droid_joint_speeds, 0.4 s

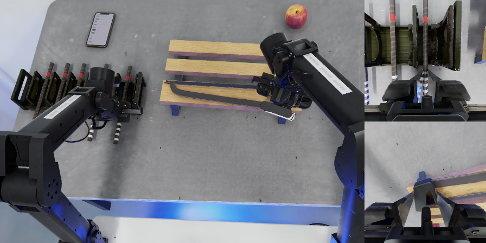R joints 20 118 99 -66 11 -136, 403 -190 90, 13 -16 -98, 41 91 -9, 56. L joints -2 102 62 -32 -1 0, 375 284 34, 30 0 -96, -4 -100 -1, 12. Camera -16 0 863, 41 10 -91, 5 -99 -9

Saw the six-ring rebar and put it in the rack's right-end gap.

[0.00, 0.00, 0.01, 0.00, 0.00, 0.00, 0.83, 0.01, 0.00, 0.00, -0.01, 0.00, 0.00, 1.00]
